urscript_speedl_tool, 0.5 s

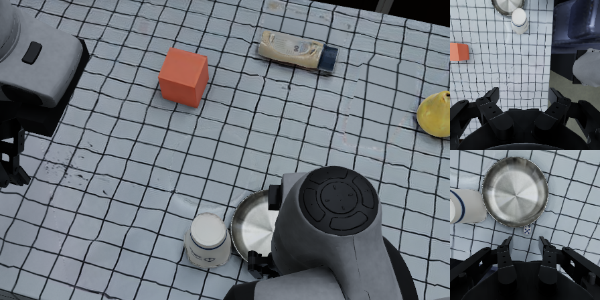R 96 774 163, -1 100 1, 100 1 -3, 45. L -213 555 268, 0 100 -3, -26 -3 -96, 85. Camera 844, 0 91 42, 100 0 0

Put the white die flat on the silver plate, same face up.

speedl(in_tool([0.000, 0.000, 0.000, 0.00, 0.00, -0.02]), a=5) # right
rq_move(120) # right
speedl(in_tool([0.000, 0.000, 0.000, 0.00, 0.00, 0.00]), a=5) # left
rq_move(0) # left
